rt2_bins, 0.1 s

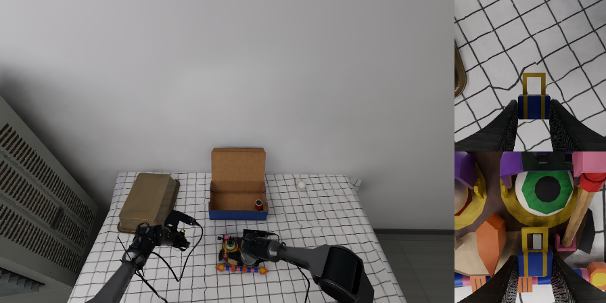R 192 -28 42, 8 -1 -100, -6 -100 0, 26. L 251 237 125, 35 -15 -93, -40 -92 0, 25. Camera -67 48 936, 69 1 -73, 1 -100 0

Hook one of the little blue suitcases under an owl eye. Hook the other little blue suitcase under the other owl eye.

0 128 128 128 128 128 128 200 128 128 128 128 128 128 203
